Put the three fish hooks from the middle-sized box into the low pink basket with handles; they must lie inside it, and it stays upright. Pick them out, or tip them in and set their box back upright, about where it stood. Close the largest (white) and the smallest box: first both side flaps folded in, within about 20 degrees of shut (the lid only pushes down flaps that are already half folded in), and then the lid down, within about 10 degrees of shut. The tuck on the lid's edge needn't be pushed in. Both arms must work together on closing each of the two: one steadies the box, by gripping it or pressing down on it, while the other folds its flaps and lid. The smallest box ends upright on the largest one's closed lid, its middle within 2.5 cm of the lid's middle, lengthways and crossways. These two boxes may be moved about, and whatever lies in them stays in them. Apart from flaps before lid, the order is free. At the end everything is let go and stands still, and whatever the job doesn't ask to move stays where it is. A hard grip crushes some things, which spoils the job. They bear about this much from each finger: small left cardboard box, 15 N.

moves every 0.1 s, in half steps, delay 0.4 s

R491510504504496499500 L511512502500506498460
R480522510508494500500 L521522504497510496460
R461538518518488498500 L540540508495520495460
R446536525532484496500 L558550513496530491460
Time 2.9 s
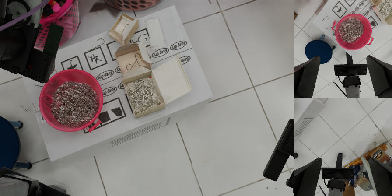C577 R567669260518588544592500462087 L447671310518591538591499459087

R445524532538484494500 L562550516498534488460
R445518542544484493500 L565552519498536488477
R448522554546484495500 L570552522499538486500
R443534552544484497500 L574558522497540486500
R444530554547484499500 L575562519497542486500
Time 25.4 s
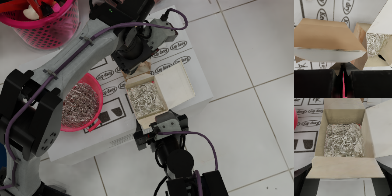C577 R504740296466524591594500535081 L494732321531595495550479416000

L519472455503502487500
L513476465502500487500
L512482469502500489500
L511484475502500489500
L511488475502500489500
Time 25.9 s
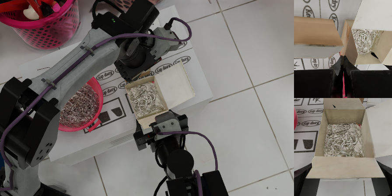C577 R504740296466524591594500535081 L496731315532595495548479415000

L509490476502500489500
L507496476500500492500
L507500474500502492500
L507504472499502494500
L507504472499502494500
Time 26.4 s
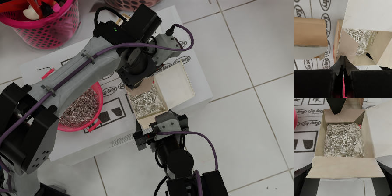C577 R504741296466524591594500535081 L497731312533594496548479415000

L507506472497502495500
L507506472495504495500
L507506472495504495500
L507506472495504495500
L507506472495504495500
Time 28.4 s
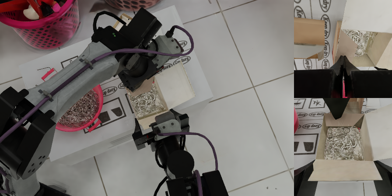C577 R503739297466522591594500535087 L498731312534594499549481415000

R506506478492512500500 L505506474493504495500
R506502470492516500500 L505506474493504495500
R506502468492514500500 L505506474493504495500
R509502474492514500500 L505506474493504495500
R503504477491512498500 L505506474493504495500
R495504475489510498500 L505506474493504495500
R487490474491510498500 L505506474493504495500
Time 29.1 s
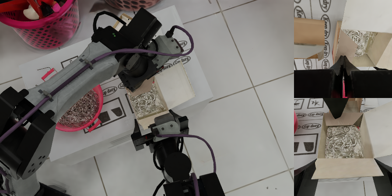C577 R503738296470522593595500531087 L498731312534594499549481415000

R478478472492508500500 L505506474493504495500
R479468476492506500500 L503506475493504495500
R484462481492502500500 L501506475493504495500
R491468487492500500500 L501506477493504497500
R491466498 L500506480491504498500
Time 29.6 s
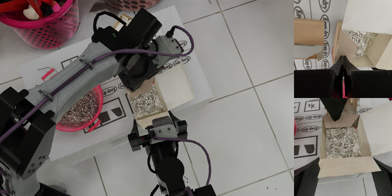C577 R503736294478523595597499523087 L498731312534594499549481415000

R489474504 L498506482494502499500
R491488504493500497500 L498506482494502499500
R494500499491500498500 L499502484494502499500
R495500497493500497500 L499500484492502500500
L497484486491502498500
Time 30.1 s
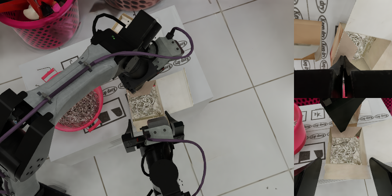C577 R500727293479523595598500522087 L498731311536593499548481414000

R498496498 L497468486489502498500
R503500493 L504450481480504492500
R507504486496500501500 L507432472471504486500
R514520481 L513428465463504479500
R521536475496500499500 L515438452456504476500
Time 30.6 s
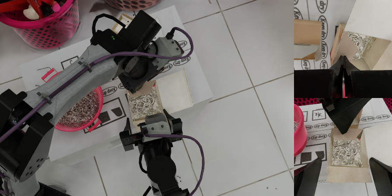C577 R500727294479525594597500522087 L499731311536593499548480414000

R523552475 L511456443450502476500
R521558483 L511464443452502477500
R512544487 L511468453461502479500
R504522491 L510468461466502483500
R499508494505494503500 L508472468470500484500
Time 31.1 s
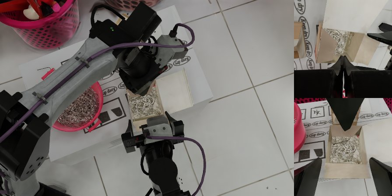C577 R502729292480526594598499521087 L502722304545587482543461418000

R498508492504494501500 L504476471472500485500
R500514490 L503478477477500488500
R502516487 L499480478478500490500
R502516487 L496486480480498494500
R502516487 L494488481480498494500
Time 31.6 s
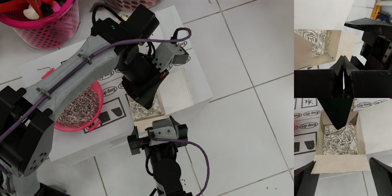C577 R504736292481528594598500520087 L505720296553577464536441428000

R501518485 L496488478480500494500
R501518485 L496486480480500494500
R501516485 L495488485483498495500
R501514485 L492490489487498498500
R503512485 L490490492490498500500
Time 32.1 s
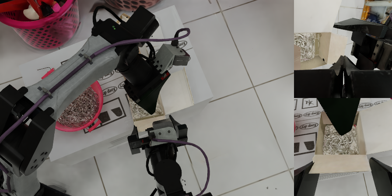C577 R504737292480526595598500520087 L507718293557571459533434432000

R503514485 L491490496490498500500
R503514485496496499500 L489490496490498500500
R500512488 L489490496490498500500
R498506492 L491490498492498500500
R499502496 L494492501
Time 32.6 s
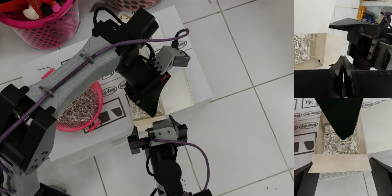C577 R504738292480526595598500520087 L507718292559568456531431435000

L496494503
L501496504
L503496504
L503498505
L503496505
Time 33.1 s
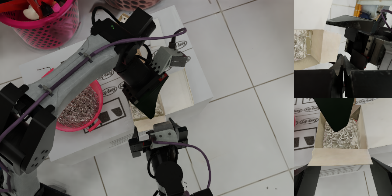C577 R504739291479527594598501522087 L506717290559566453533428439000

L503498505
L501498504
hold
hold
R500500500500500500460 L496502511507502503500
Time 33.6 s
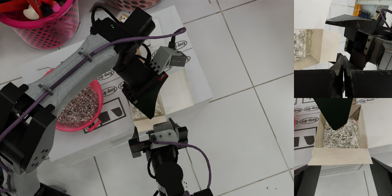C577 R504739290479528594598500522087 L506717290559566453532428439000

R500500500500500500460 L494504520511504504500
R500500500500500500469 L482510540524506509500
R500500500500500500492 L469518557534510517500
R500500500500500500495 L458526574542512526500
L452530583547514529500
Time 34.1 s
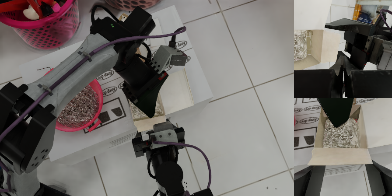C577 R504739290479528594598500522060 L506716291559566453531428438000

L452538575545512530500
L450544565541512528500
L461548549529508523500
L472550541524506518500
L482546532517502513500
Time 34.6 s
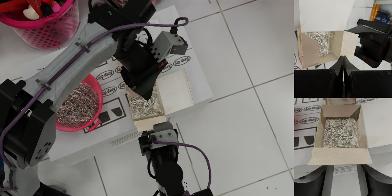C577 R504739290479528594598500522040 L504717303554577465530444423000

L489544525514502509500
L489548517510500508500
L488554513510500508500
L488556513507500507500
L491554514509500506500
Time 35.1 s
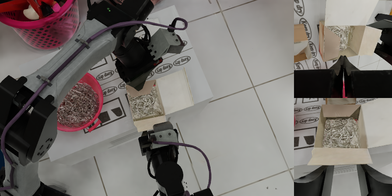C577 R504739290479528594598500522040 L499722309546585472531456416000

R500494500 L493544514509500506500
R500488498 L493536514509500506500
R499468496 L492528512509500506500
R499450494 L490526510507500507500
R498440492 L489526508507500507500
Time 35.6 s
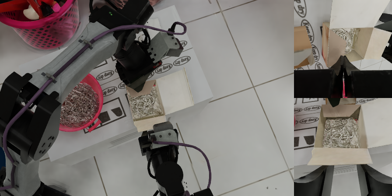C577 R504739290479528594598500522040 L499728309545585472531456415000

R500452488493500497500 L489526508507500507500
R500482488487500495500 L489522508506498507500
R500502490485500495500 L495512507505500505500
R498512498485502495500 L493510506
R496506509489502496500 L495508503
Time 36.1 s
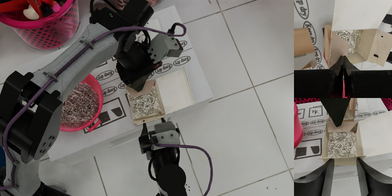C577 R504728291478521595598501522040 L499730309545585474531458415000

R492492522 L495508503
R490480531 L495508503
R492480528 L495508503
R492488522 L495508503
R493496514 L495508503
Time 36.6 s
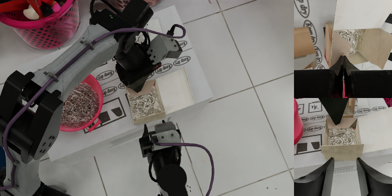C577 R505728289479528594598500522040 L499731309544586474531458415000

R494498511 L495508503
R494498511 L495508503
R494496511 L495508503
R495500503 L495502503
R497502495 L495496503
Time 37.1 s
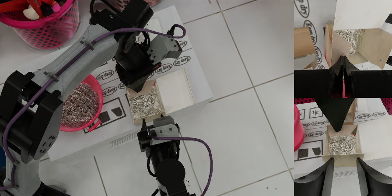C577 R504726292479526594598500522040 L499731309544586474531458415000

R501514477 L495476503
R501520463498504498500 L495456503
R498530460500510500500 L497442507
R496526468504516501500 L498428502
R497518486509524504500 L503426483493500495500
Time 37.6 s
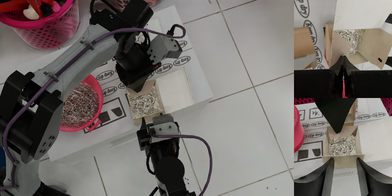C577 R503726293479527594598500522040 L499731309544586474531458415000

R503518493511528506500 L504430469485500495500
R508512500512526508500 L508432447476502491500
R511506502512524508500 L515426434466502484500
R512498508512520508500 L522432418459502480500
R509496506512514508500 L525438415457502478500
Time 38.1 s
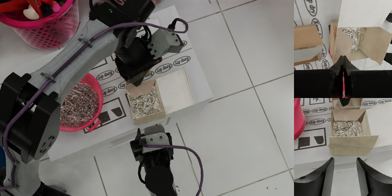C577 R500734287481531593598497520040 L498726312541588477532462413000

R507496507510512508500 L526444425463500479500
R506494507510510508500 L524452428465500479500
R504490507510508508500 L522458430466502483500
R502490508508506509500 L520460430466502484500
R502490508508506509500 L520458437470502484500
